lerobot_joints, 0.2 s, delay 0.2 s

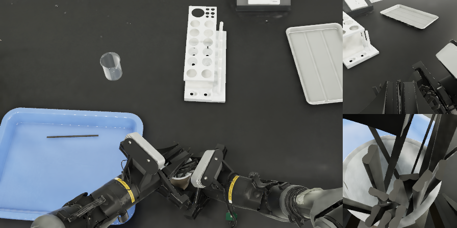R joints 31 119 -43 -44 -51 18, 311 22 44, 37 83 -41, 91 -41 -2, 54. L joints -36 94 -33 15 -34 -11, 319 23 132, 67 -65 -36, -69 -72 -1, 1. Camera 5 -3 862, 48 5 -87, 4 -100 -4
{"right_j1.pos": 30.7, "right_j2.pos": 118.6, "right_j3.pos": -42.6, "right_j4.pos": -43.8, "right_j5.pos": -50.6, "right_j6.pos": 18.2, "right_grip.pos": 56, "left_j1.pos": -35.9, "left_j2.pos": 94.2, "left_j3.pos": -33.0, "left_j4.pos": 14.7, "left_j5.pos": -34.1, "left_j6.pos": -10.8, "left_grip.pos": 1}

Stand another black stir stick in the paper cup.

{"right_j1.pos": 30.7, "right_j2.pos": 118.6, "right_j3.pos": -42.6, "right_j4.pos": -43.8, "right_j5.pos": -50.6, "right_j6.pos": 18.2, "right_grip.pos": 55, "left_j1.pos": -35.9, "left_j2.pos": 95.7, "left_j3.pos": -33.0, "left_j4.pos": 14.3, "left_j5.pos": -39.9, "left_j6.pos": -10.3, "left_grip.pos": 0}
